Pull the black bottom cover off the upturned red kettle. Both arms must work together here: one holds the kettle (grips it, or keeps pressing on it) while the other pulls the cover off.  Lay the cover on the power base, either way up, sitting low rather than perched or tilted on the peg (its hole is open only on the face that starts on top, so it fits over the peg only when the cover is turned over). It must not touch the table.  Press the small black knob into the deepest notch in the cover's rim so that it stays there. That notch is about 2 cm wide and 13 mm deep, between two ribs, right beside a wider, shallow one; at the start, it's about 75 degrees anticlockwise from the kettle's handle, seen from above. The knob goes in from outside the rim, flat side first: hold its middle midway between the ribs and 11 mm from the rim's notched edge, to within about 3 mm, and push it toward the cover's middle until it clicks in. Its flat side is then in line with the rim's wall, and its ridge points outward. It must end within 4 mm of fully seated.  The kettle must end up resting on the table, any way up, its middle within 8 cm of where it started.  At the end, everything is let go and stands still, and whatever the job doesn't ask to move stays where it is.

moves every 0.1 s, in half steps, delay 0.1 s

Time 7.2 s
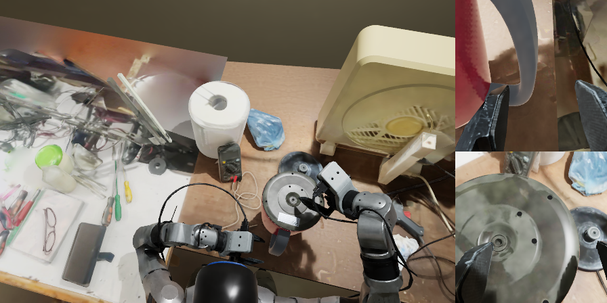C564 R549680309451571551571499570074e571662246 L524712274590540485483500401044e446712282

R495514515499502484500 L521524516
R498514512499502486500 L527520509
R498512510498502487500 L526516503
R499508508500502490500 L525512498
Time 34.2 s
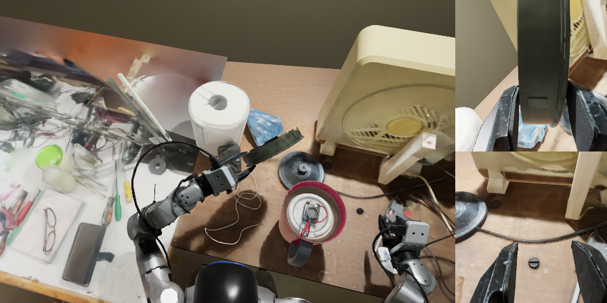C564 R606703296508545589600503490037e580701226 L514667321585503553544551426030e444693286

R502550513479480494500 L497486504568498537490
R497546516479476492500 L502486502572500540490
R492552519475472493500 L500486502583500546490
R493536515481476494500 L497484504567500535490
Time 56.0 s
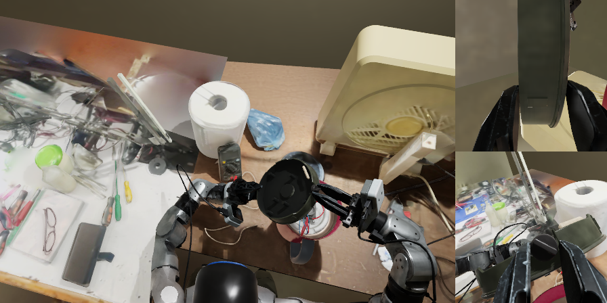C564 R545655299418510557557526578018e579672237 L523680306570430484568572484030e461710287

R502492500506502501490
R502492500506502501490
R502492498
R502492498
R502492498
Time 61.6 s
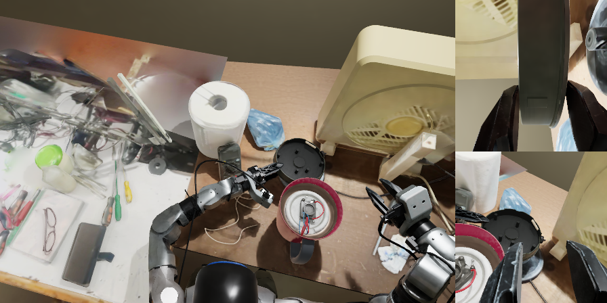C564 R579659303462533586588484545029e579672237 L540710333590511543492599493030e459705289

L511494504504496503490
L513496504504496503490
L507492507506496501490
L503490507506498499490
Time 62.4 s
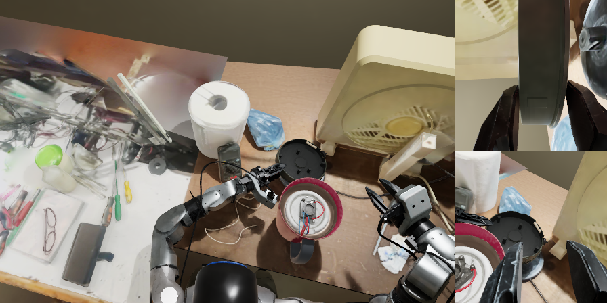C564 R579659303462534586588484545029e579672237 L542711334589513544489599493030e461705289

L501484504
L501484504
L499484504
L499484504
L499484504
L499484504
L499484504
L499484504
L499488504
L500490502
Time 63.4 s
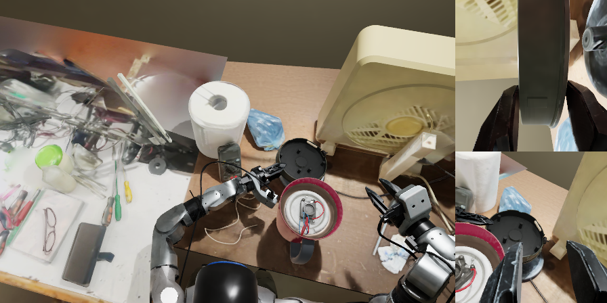C564 R579659303462534586588484545029e579672237 L542710334589512544489599494030e461705289

L500492502
L500492502
L500494502
L500494502
L500494502
L500494502
L500494502
L500494502
L500494502
L500496502
L500496502
L500496502
L500496502
L509516504
L519538506500502498490
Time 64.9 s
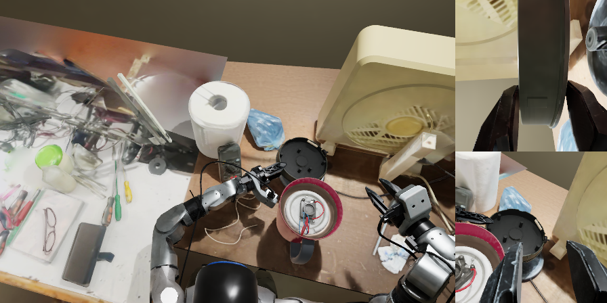C564 R579659303462534586588484545029e579672237 L542710334589511544490599495030e462705289

L525558509500504498490
L523574506500506502490
L511556506
L502546500
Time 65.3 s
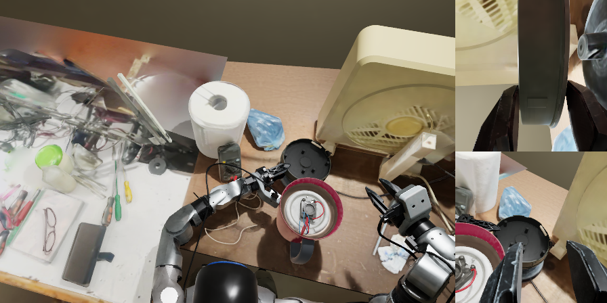C564 R579659303462534586588484545029e579672237 L547717336590508543492600497030e467707289

L499540496
L497544495
L499542494
L499540494
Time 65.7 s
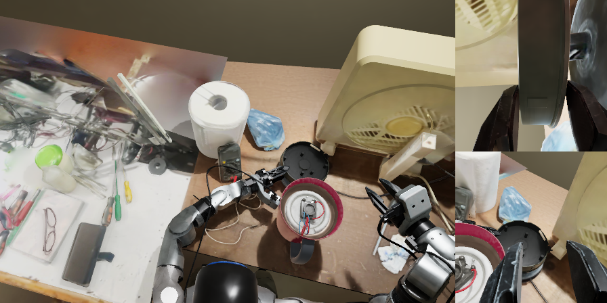C564 R579659303462534586588484545029e579672237 L546722336590508543492600497030e469709288

L497538495
L499530494
L499528492
L499530494
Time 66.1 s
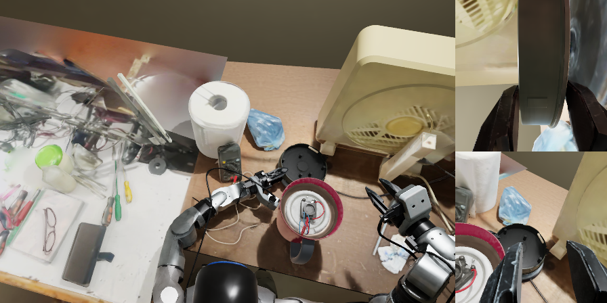C564 R579659303462534586588484545029e579672237 L546725336590508543493600497030e470710287

L499532494
L499536496
L499538494495502505490
L497538493495502505490
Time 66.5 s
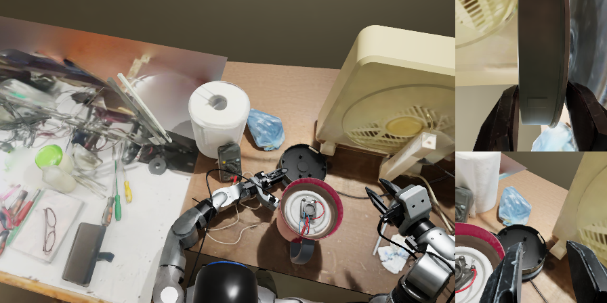C564 R579659303462534586588484545029e579672237 L547726336590506542494600498030e471710287

L497536493495502507490
L499534494497500508490
L499532494496500509490
L497532493496500509490
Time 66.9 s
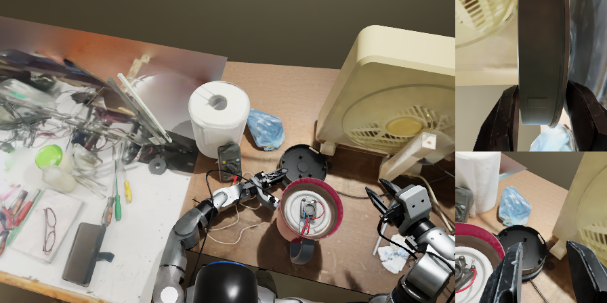C564 R579659303462534586588484545029e579672237 L547726336591505542496600498030e472711287

L499532494494502509490
L499532494494502509490
L497532495494500509490
L497530493496500509490
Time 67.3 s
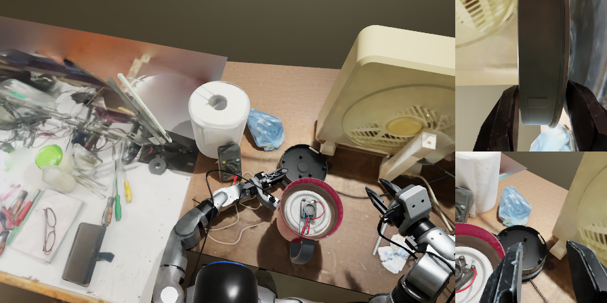C564 R579659304462534586588484545029e579672237 L547726336591504542496600498030e472711287

L497530493496500509490
L497524493497500506490
L499516494
L499516494
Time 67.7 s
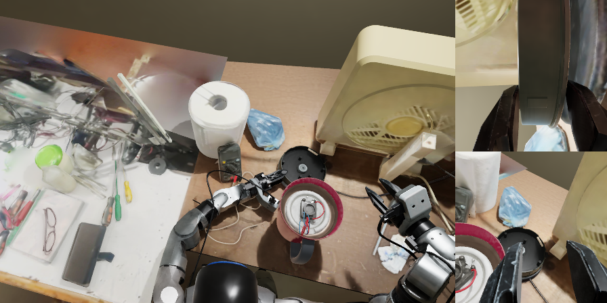C564 R579659304462534586588484545029e579672237 L547728335590507542493600497030e472711287

L499516496
L499516496
L499516496
L499516494
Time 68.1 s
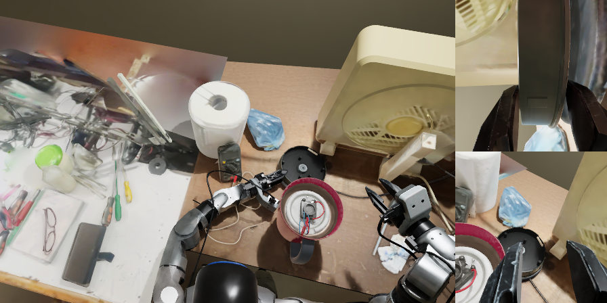C564 R579659304462534586588484545029e579672237 L547728335590508542493600497030e472711287

L499516494
L499516494
L499516496
L499516496
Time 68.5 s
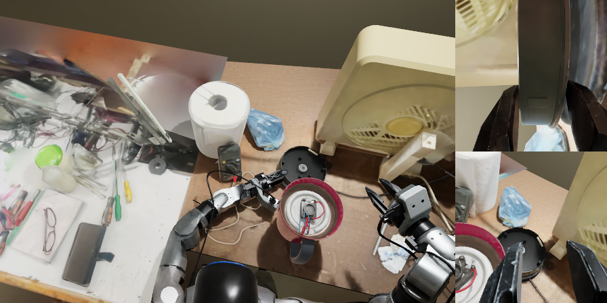C564 R579659304462534586588484545029e579672237 L547728335590508542493600497030e471711287

L499516496
L499516494
L499516494
L499516494
L499516496
L499516494
L499516496
L499516496
L499516496
L499508496497502504514
L499500494497502504512
L491500492497502504510
L486498489
L471498482
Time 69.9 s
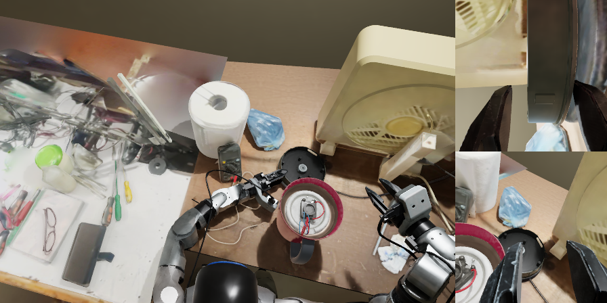C564 R579659304462534586588484545029e579672237 L545727335591508542492600498040e468711287

L460502474
L453486469
L454472465
L463450469
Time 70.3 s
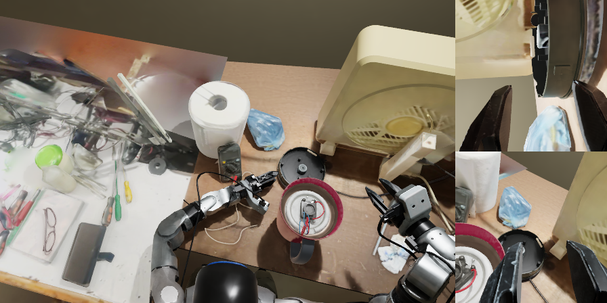C564 R579659304462534586588484545029e579672237 L536724332590509542491600498040e458711286

L474436473
L489456482
L496480491
L501500496
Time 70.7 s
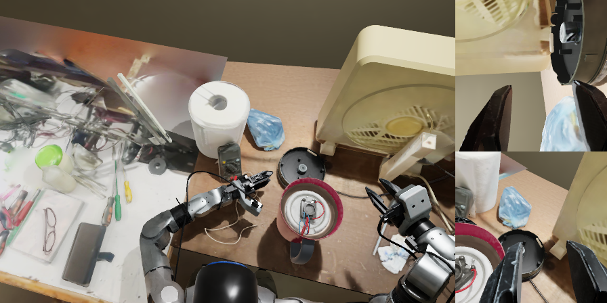C564 R579659304462534586588484545029e579672237 L533716329591509541492600497040e451709286

L498504498
L498504498
L498504498
L498506500
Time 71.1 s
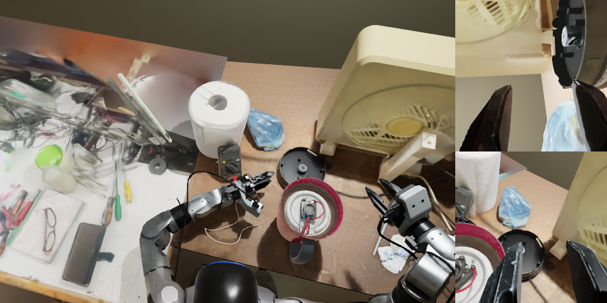C564 R579659304462534586588484545029e579672237 L533716328591508541492600497040e451709286

L498506502
L498506502
L498506502
L498506502
L498506502
L498506502
L498504502
L498504500
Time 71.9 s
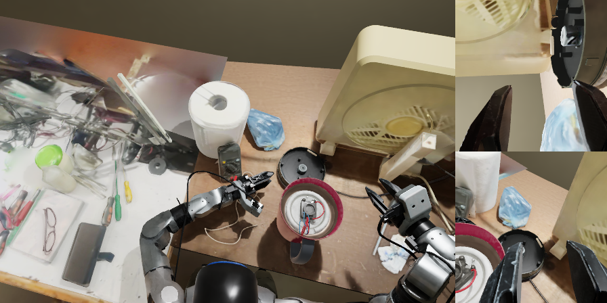C564 R579659304462534586588484545029e579672237 L533716329591509541492600496040e451709286

hold
hold
hold
hold
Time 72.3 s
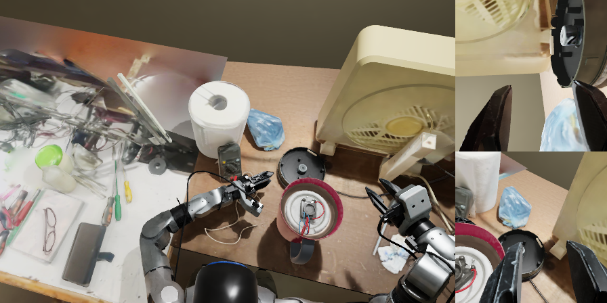C564 R579659304462534586588484545029e579672237 L533716329591509541492600496040e451709286

hold
hold
hold
hold
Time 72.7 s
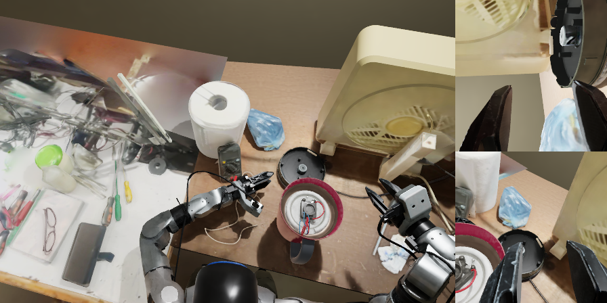C564 R579659304462534586588484545029e579672237 L533716328591509541492600496040e451709286

hold
hold
hold
hold
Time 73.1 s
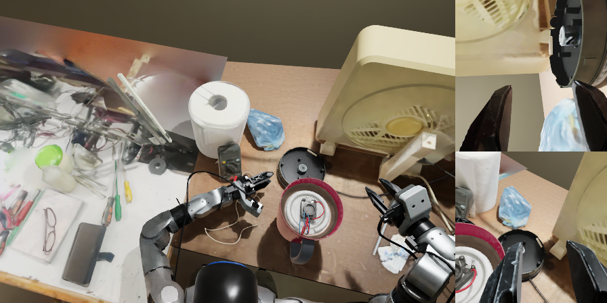C564 R579659304462534586588484545029e579672237 L533716328591509541492600496040e451709285

done
